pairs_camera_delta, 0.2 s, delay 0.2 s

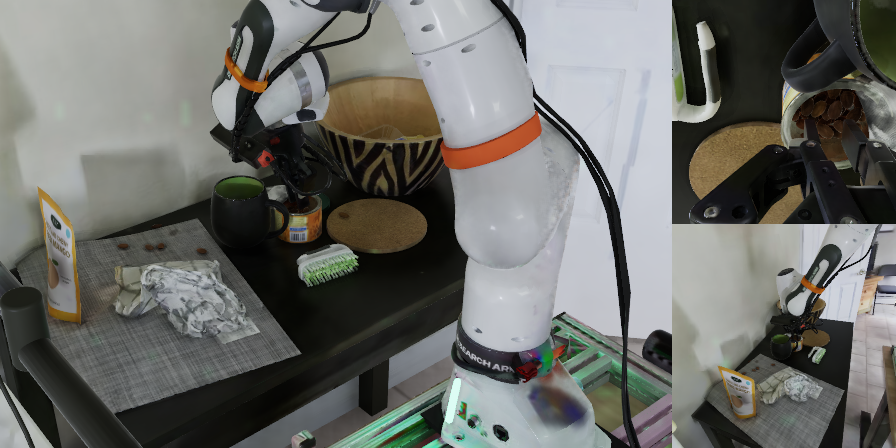R -67 -46 1620, 17 79 59, -57 -41 71, 25. Camera 865, 0 -86 -51

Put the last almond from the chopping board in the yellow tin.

position x=+33 y=-39 z=+5 rotation rx=+0.7 ry=-1.7 rz=-0.9 grip=+16
